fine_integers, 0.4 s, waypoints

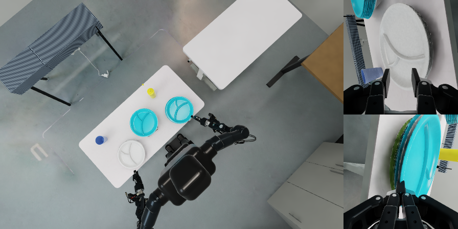R 207 -343 64, 78 26 -57, 54 19 82, 3. L 188 366 133, 78 -24 -57, -55 17 -82, 35. Camera 261 -131 1461, 7 -6 -100, -68 -74 0
20678,-34270,6358,13852,19402,10106,305,18784,36619,13268,-14122,19236,-9996,3485

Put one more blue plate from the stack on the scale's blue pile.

20679,-34077,7005,13797,19351,10197,0,18778,36604,13266,-14125,19231,-9996,3576
